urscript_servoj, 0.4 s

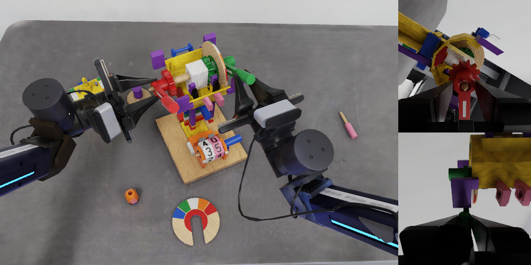R joints 32 86 33 68 7 -2, 376 -89 280, 88 42 23, -43 90 1, 18. L joints -12 91 43 50 50 58, 378 80 238, 45 -89 1, 47 25 85, 30. Camera 8 -2 700, 51 -2 -86, 0 -100 2
servoj([0.5611, 1.4962, 0.5738, 1.1864, 0.1189, -0.0384]) # right
rq_move(203) # right
servoj([-0.2173, 1.5850, 0.7562, 0.8812, 0.8806, 1.0126]) # left
rq_move(167) # left

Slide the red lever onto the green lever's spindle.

rq_move(255) # right
servoj([-0.2351, 1.6039, 0.7793, 0.8770, 0.8756, 1.0145]) # left
rq_move(255) # left
